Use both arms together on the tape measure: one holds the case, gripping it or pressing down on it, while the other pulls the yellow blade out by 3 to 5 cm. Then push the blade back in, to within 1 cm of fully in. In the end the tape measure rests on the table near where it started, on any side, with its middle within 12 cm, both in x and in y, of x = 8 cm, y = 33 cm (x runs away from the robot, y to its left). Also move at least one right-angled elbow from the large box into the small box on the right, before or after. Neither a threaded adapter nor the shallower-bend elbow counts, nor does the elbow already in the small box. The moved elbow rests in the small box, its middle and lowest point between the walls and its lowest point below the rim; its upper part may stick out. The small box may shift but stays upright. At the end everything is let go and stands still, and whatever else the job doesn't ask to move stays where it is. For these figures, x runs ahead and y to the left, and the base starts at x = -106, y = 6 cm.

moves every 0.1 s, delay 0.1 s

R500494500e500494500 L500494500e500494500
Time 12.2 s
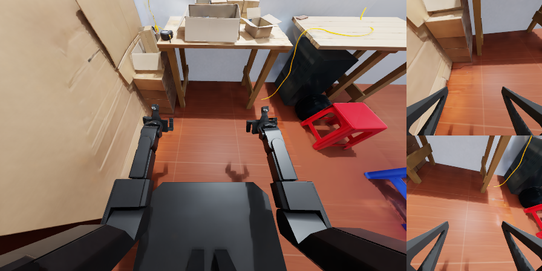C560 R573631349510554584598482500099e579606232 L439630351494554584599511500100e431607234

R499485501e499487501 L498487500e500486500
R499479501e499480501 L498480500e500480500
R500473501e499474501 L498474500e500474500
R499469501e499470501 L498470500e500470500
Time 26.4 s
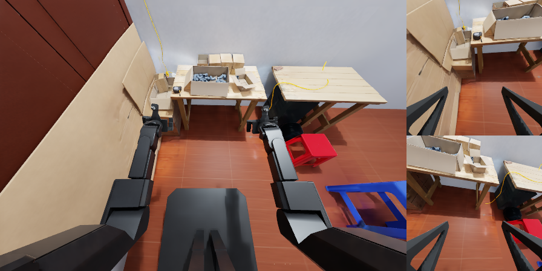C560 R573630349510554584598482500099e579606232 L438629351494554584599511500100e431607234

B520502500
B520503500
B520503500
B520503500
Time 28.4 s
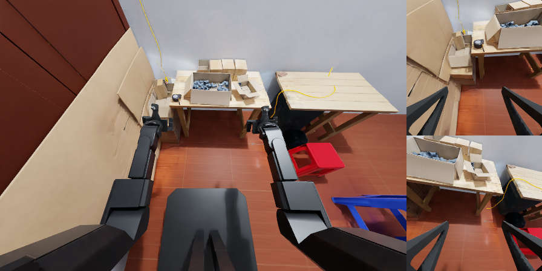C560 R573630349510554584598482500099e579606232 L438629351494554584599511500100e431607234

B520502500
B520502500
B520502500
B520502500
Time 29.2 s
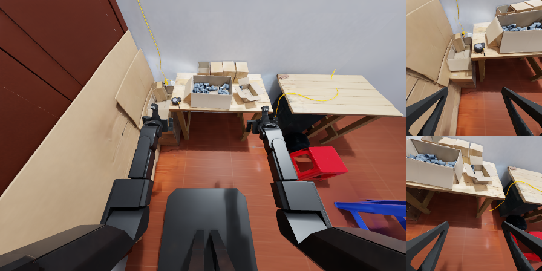C560 R573630349510554584598482500099e579606232 L438629351494554584599511500100e431607234

B520502500
B520502500
B521503500
B521503500
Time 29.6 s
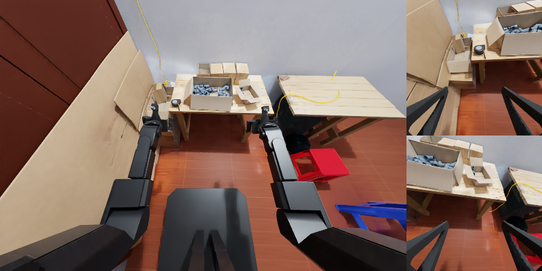C560 R573630349510554584598482500099e579606232 L438629351494554584599511500100e431607234

B521503500
B520502500
B520502500
B520502500
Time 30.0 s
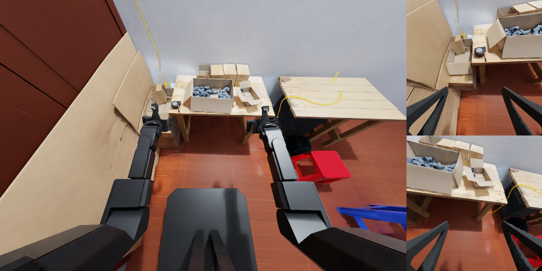C560 R573630349510554584598482500099e579606232 L438629351494554584599512500100e431607234

B520502500
B520502500
B520502500
B520502500
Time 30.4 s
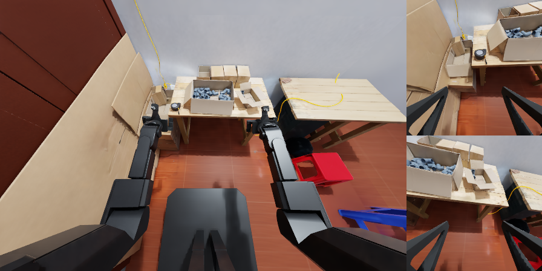C560 R573630349510554584598482500099e579606232 L438629351494554584599512500100e431607234

B520502500
B520502500
B520502500
B520502500
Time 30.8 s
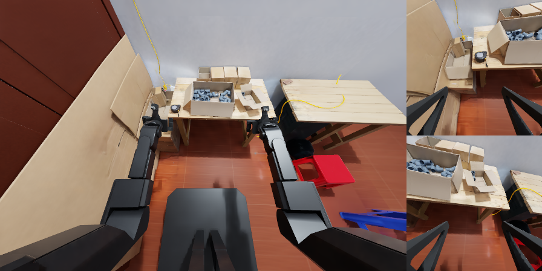C560 R573630349510554584598482500099e579606232 L438629351494554584599512500100e431607234

B520503500
B520503500
B520503500
B520502500
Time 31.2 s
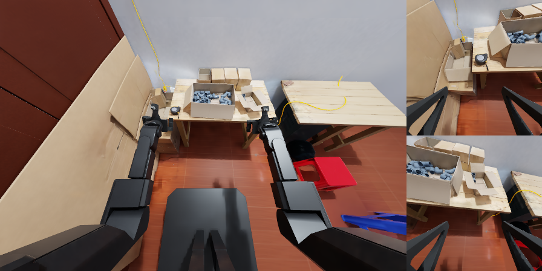C560 R573630349510554584598482500099e579606232 L438629351494554584599512500100e431607234

B520502500
B520502500
B520502500
B520502500
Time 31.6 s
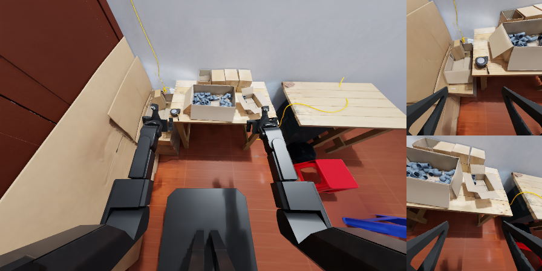C560 R573630349510554584598482500099e579606232 L438629351494554584599512500100e431607234

B520502500
B520502500
B521502500
B521502500
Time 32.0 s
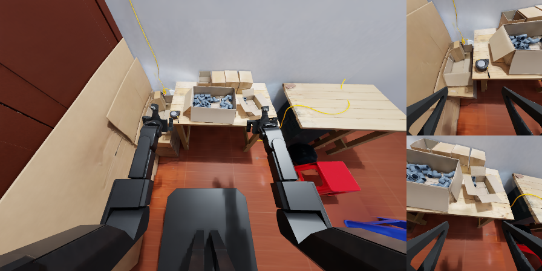C560 R573630349510554584598482500099e579606232 L438629351494554584599512500100e431607234

B521502500
B520502500
B520503500
B520503500
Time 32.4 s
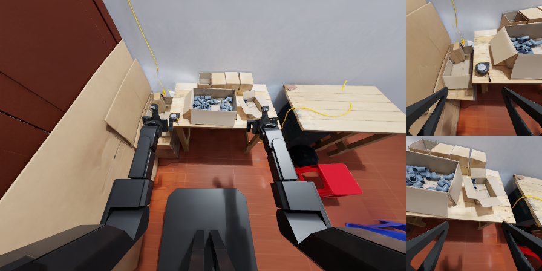C560 R573630349510554584598482500099e579606232 L438629351494554584599512500100e431607234

B520503500
B520502500
B520502500
B520502500
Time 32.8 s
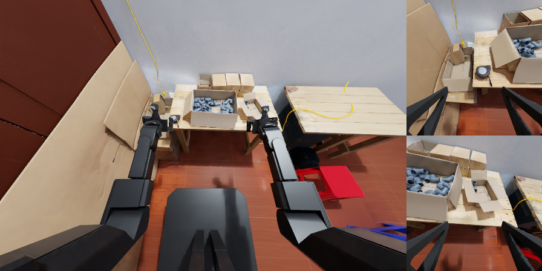C560 R573630349510554584598482500099e579606232 L438629351494554584599512500100e431607234

B520502500
B520502500
B520502500
B520502500
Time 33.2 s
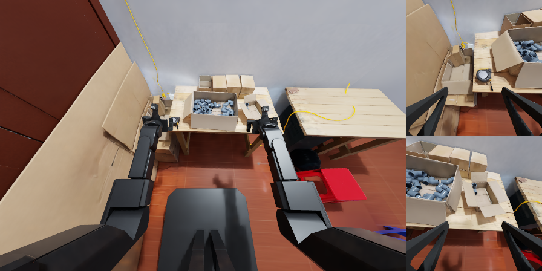C560 R573630349510554584598482500099e579606232 L438629351494554584599512500100e431607234

B520502500
B520502500
B520502500
B520502500
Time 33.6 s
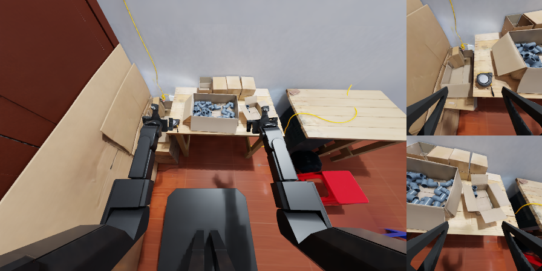C560 R573630349510554584598482500099e579606232 L438629351494554584599512500100e431607234

B520502500
B520503500
B520503500
B520503500
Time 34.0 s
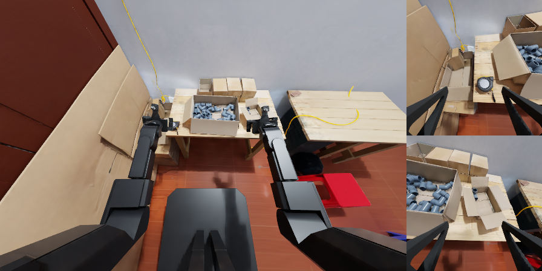C560 R573630349510554584598482500099e579606232 L438629351494554584599512500100e431607234

B520502500
B520502500
B520502500
B520502500
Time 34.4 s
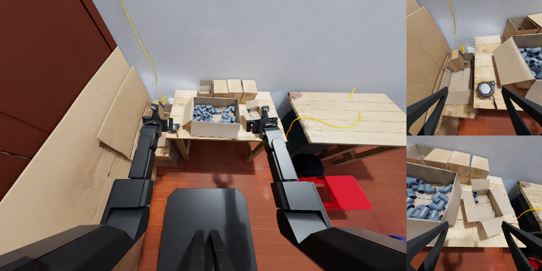C560 R573630349510554584598482500099e579606232 L438629351494554584599512500100e431607234

B521502500
B521502500
B521502500
B520502500
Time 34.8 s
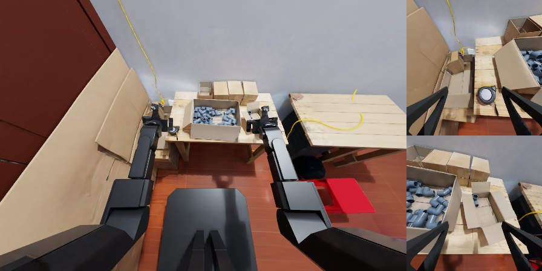C560 R573630349510554584598482500099e579606232 L438629351494554584599512500100e431607234

B520502500
B520502500
B520502500
B520502500
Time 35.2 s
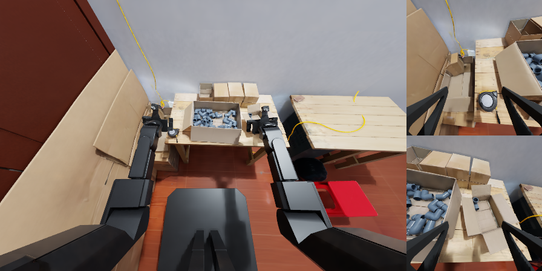C560 R573630349510554584598482500099e579606232 L438629351494554584599512500100e431607234

B520503500
B520503500
B520503500
B520502500
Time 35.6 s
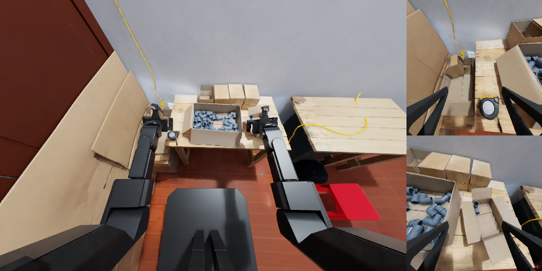C560 R573630349510554584598482500099e579606232 L438629351494554584599512500100e431607234

B520502500
B520502500
B520502500
B520502500
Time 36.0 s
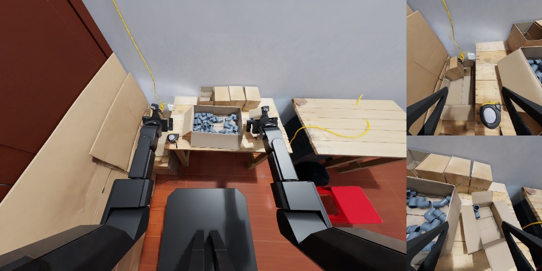C560 R573630349510554584598482500099e579606232 L438629351494554584599512500100e431607234

B520502500
B520502500
B520502500
B520502499
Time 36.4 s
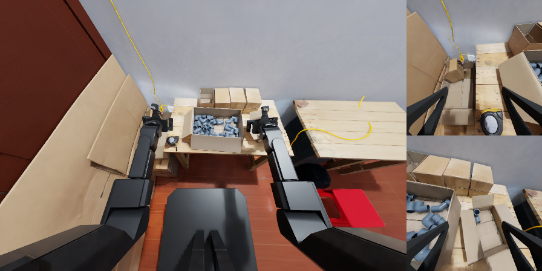C560 R573630349510554584598482500099e579606232 L438629351494554584599512500100e431607234

B520502500
B520502500
B520502500
B520503500
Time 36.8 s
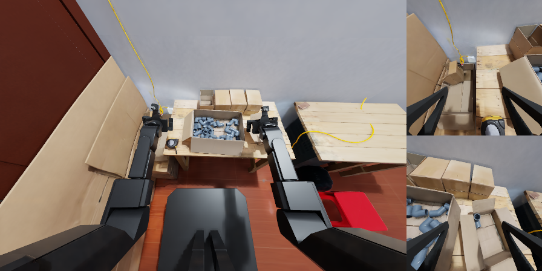C560 R573630349510554584598482500099e579606232 L438629351494554584599512500100e431607234

B520503500
B521503500
B521502500
B521502500
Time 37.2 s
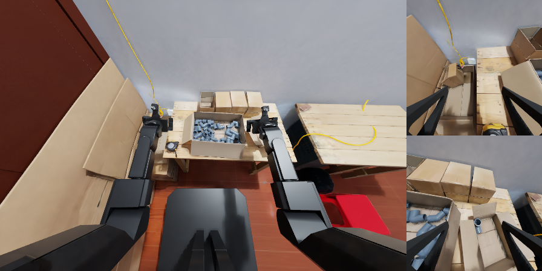C560 R573630349510554584598482500099e579606232 L438629351494554584599512500100e431607234

B520502500
B520502500
B520502500
B520502500
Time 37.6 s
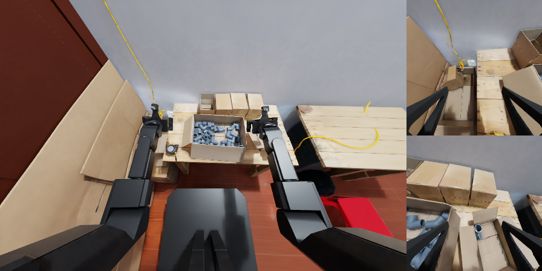C560 R573630349510554584598482500099e579606232 L438629351494554584599512500100e431607234

B520502500
B520502500
B520502500
B520502500
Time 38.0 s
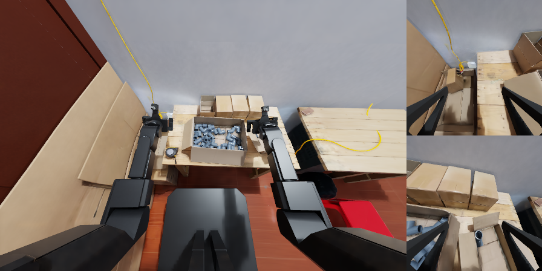C560 R573630349510554584598482500099e579606232 L438629351494554584599512500100e431607233

B515502500
B510502500
B506502500
hold
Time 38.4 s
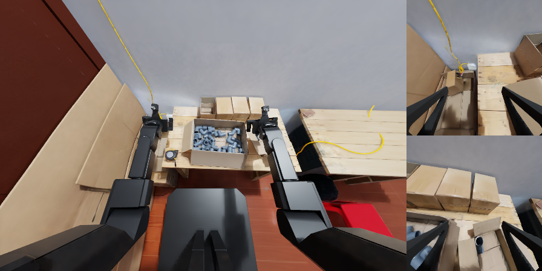C560 R573630349510554584598482500099e579606232 L438629351494554584599512500100e431607233

hold
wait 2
R497500499499497498500 L500500495498500500500
R493500499497494496500 L501501490497501500500
R490500498495489492494 L503500482496502499500
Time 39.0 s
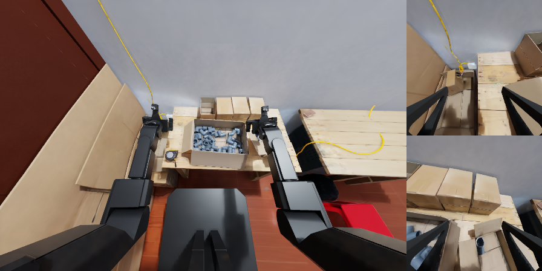C560 R572631349508555583598482502099e580606232 L438629351494555583599512500100e431607233

R488498499495486489494 L503503473493503499500
R492495501496486488492 L502504469492503499500
R489492503496485489495 L499501472493502500500
R487493502496484489493 L501499474494502500500
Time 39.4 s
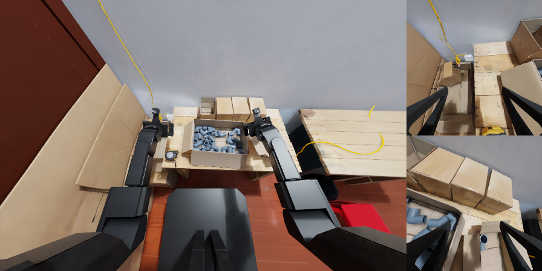C560 R565634347500563578593471523090e585604234 L441631341498564577599510495100e430607227

R489493502496485488495 L501500473494503500500
R489495501496485488493 L501501471493503500500
R487494502496485489495 L499501471493502500500
R489495501495485489492 L501500472493502499500
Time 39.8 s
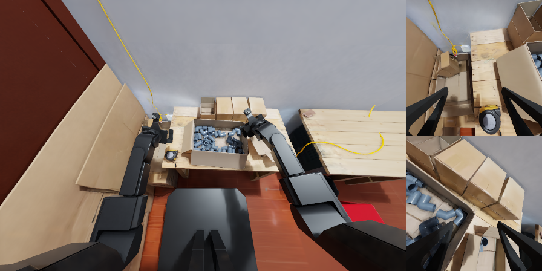C560 R560634347493569572582463543082e590601239 L442633332500571570599509491100e428607222

R489494501496485489495 L501501472493502499500
R490496501496486489493 L500501472494503500495
R489498500495485488495 L500501472493503500495
R489499501495485488492 L499501472493502500500
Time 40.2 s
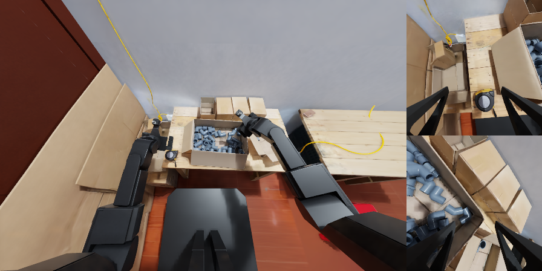C560 R552634345488577563563456565072e594597247 L444635320504579561599506486096e427606215

R492499502495486489495 L500500473493502499500
R494502501494487488493 L501501472493502499500
R494504500493487488495 L499501472493502500500
R492504499493486489493 L500503474493503500500
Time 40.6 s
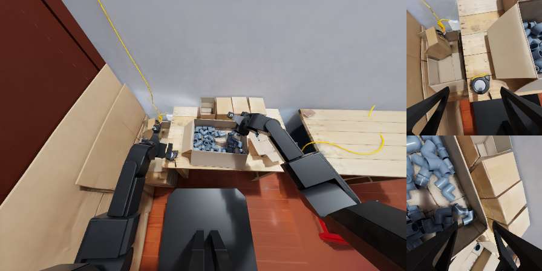C560 R545634345488583554540454579062e595594255 L445636310507586551598502482095e425605209

R493504500493486489495 L500504477493503500500
R492504500493487489493 L500507483494502500500
R491504500493487489495 L501509489496501500500
R489504500493486490492 L501512494
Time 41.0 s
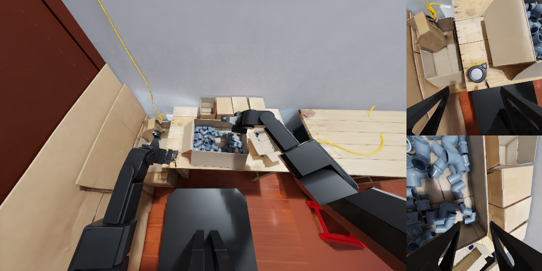C560 R541635344490589545518457588055e595590264 L446638303509589544598501480095e424604206

R484504499493486491495 L502515496
R482504499493486490493 L502519497
R482504499493486490495 L502519498
R485503500494488492494 L501516500
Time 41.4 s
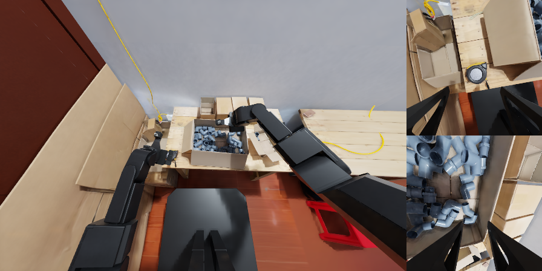C560 R536636343497594534490466593044e591585274 L446642303509590543598500479095e424604206

R488503500495490493500 L502513501
R493503500496494495500 L503511501
R494503500497496496500 L503508502
R497502500498498498500 L503504502
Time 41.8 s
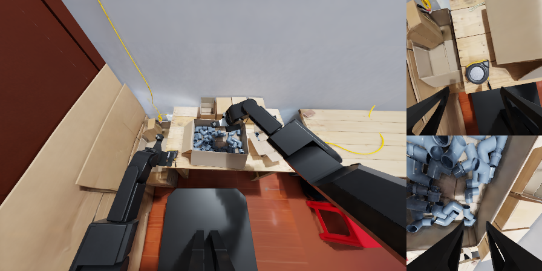C560 R532637343501596528475473593040e586583281 L446647303509591541598500479095e424604206

L503501503
L504500503
L504500503
L504500503
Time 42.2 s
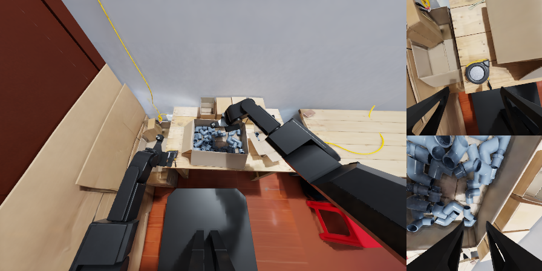C560 R531637343502596528474474593040e586582281 L446647303509591541598500479095e424604206

L503500503
L501500502
hold
hold
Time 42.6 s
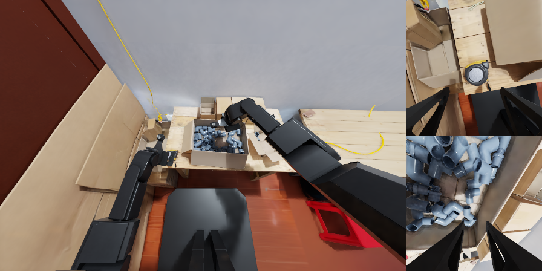C560 R531638343502596527474474593040e585582282 L446647303509591541598500479095e425604207

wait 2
R501514501 L503509503500501501492
R502529502 L506519507499502501492
R506533500 L508523505497502501500
R506534500 L504523506
R503533502 L502521506
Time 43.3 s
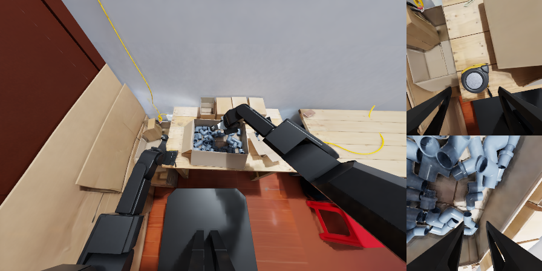C560 R531647344500596528474474593040e584582283 L448654306508591541597502477086e426605210

R503528501 L500519505
R503522501 L500513503
R504518503 L501508501
R504515503 L500506501
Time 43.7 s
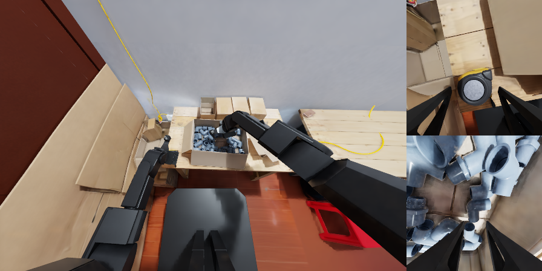C560 R531657344501596527474474593040e581582284 L449659308508591540597501477086e427606213

R503513502 L500504501
R503509501 L500503501
R503507501 L500503501
R502507502 L500504502
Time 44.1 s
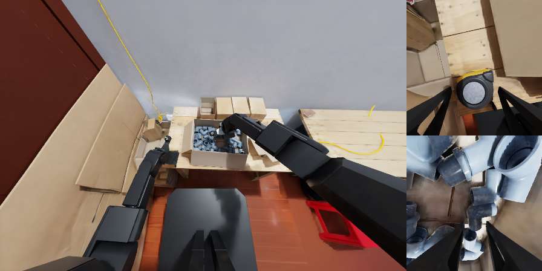C560 R531662345501596526474475593040e578582286 L449661309508591540597501477086e427606214

R502508502 L500505502
R502507501 L501505501
R502509500 L501504501
R504506498 L500502500
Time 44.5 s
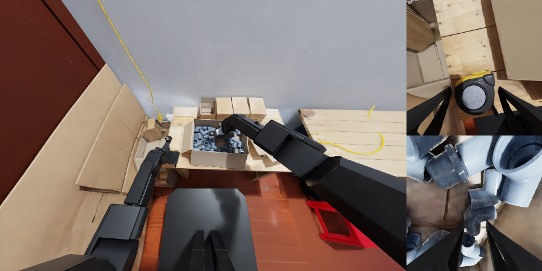C560 R531664346500596527474474593040e577581287 L449663310508591540597501477086e427606215

R505504498
R505504498
R505504498
R505504498
R505504498
R505503499
R505503499
R505503499
R505503498
R506503499
R505503499
R505503499
R505503498499500499470 L500500500500500500460
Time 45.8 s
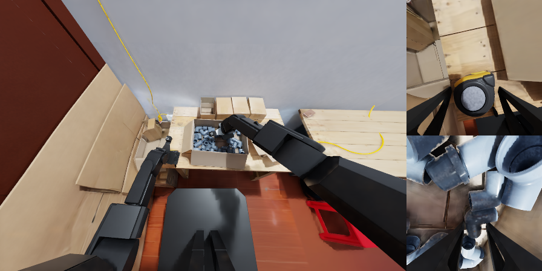C560 R530665346500596527474474593040e576581287 L449664310508591540597501477086e427606215

R506503498499500499470 L500500500500500500460
R505502500500500499483 L499500500500500500474
R505502500500500499486 L500500500500500500479
R504502499500500499486 L500500500500500500479
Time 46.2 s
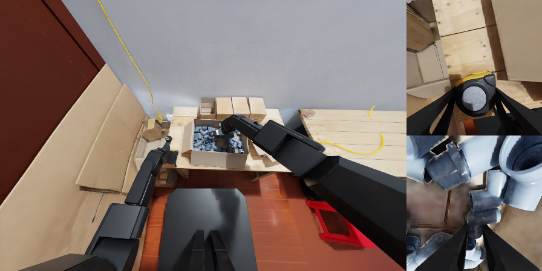C560 R531665346500596527473474593025e576581287 L449664310508591540597501477067e427606215

R504502499500500499486 L500500500500500500479
R504501499
R504501500
R503501500
R504501500
R504501500
R504501500
R504501500
R504501500
R504501500
R504501500
R504501500
R504501500
R504501500
R503489498 L498492500
R503478496 L497485500
R498455497 L495471500
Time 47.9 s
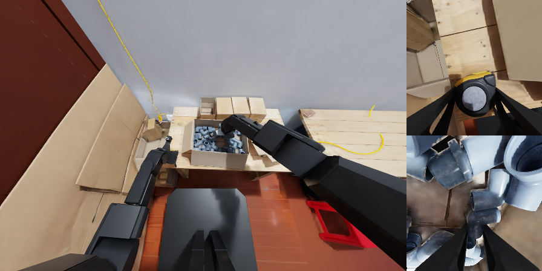C560 R532665345503596526472475593025e576581287 L449664310508591540597501477067e427606215

R498439497502500503490 L493458502
R495432498504506506490 L492449505507503498490
R491431498505512509490 L493449505509506496490
R498441495504515510490 L493453500509507496490
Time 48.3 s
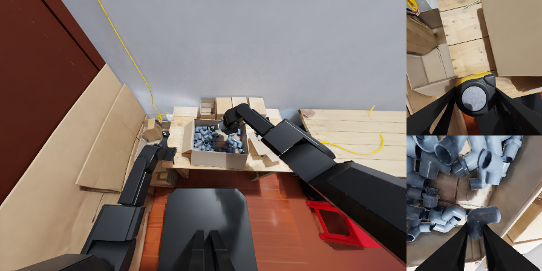C560 R533643342506597524480477595025e583583281 L449651311512591540596499473067e424605215

R504449494503517510490 L494455497508507496490
R509465494503517509490 L497455497508508496490
R512477496504517509490e517503483 L499454499510508496490
R521489493502517508490e525500482 L502458501510508496490
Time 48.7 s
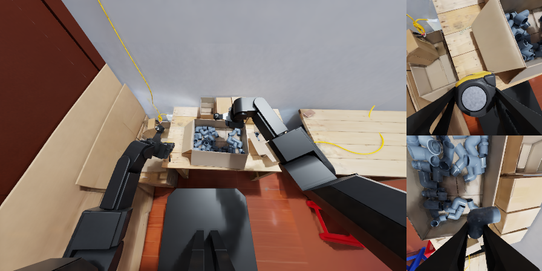C560 R535628340502597524508476597025e586589273 L449636311524586546592494462067e417602213

R535494493503516504490 L505463500509509496490
R537499490501518505490 L510470502508509495490
R533498490501518506490e526499476 L513473506509508495490
R532496493502518506490e529494479 L518478508509508495490
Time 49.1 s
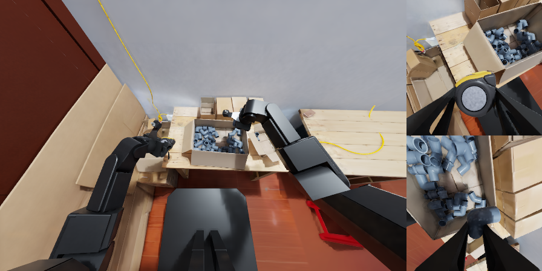C560 R546629337500597523536479591025e593591265 L452626312536579549587491451067e413600214

R539495493503517503490 L522479511509509495490
R533497490502516505490 L527483514509510495490
R530498489502517507490 L528490514508510495490
R534496493502518506490e524492479 L530496514507509494490
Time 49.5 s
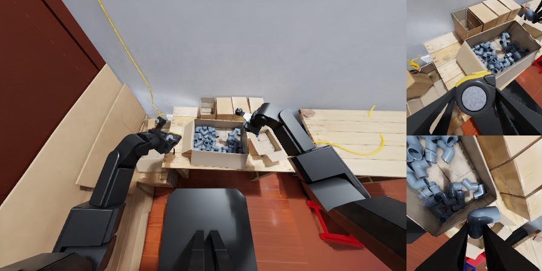C560 R559631334500597523559482578025e600590257 L462621316548570553579492439067e413601218

R536494494502518506490e527488481 L531498514507508494490
R539495493502516503490 L534497514507508494490
R531498490502517505490 L536496514507509494490
R530497491502518506490 L535496515507509494490
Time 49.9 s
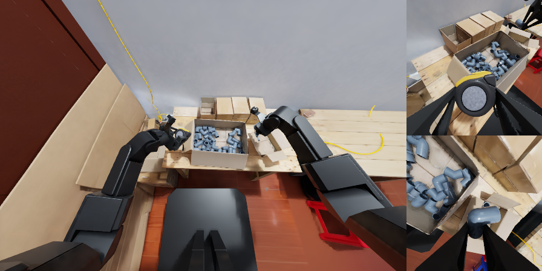C560 R571632332499597523578486562025e607588250 L472621320559561553571492430067e415602224

R532494493502518506490e518491482 L534496515507509494490
R535493495503518505490e521487484 L534497514507509494490
R540494494502516502490 L534497514506509494490
R527497492501514504490 L530497513505507494490
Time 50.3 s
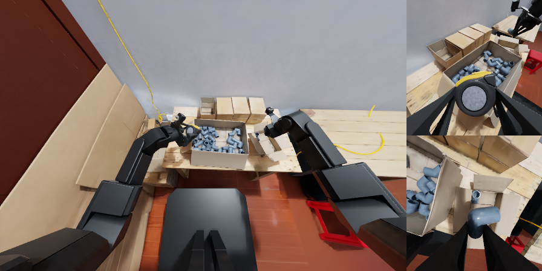C560 R583633329498597524593493537025e611587243 L484621326570551550561495421067e418603233

R523497495501513504490 L525496512505506495490
R516496497502509504490e511492492 L519496507504505497490
R514496498502507502490e513489495 L514496506503503498490
R514497496 L510494503502502498490
